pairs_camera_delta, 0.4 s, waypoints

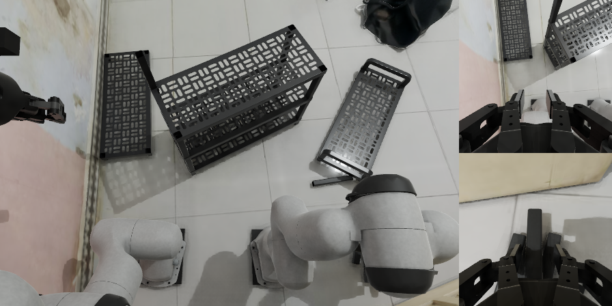R 549 435 1053, 7 82 57, -99 13 -6, 42. L -318 -64 495, -1 7 100, 100 0 1, 30. Camera 1190, 1 -35 -94

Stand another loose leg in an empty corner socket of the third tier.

R: position x=+6 y=+3 z=+2 rotation rx=+0.4 ry=+0.1 rz=+0.0 grip=-40 | L: position x=+0 y=+0 z=+0 grip=-1
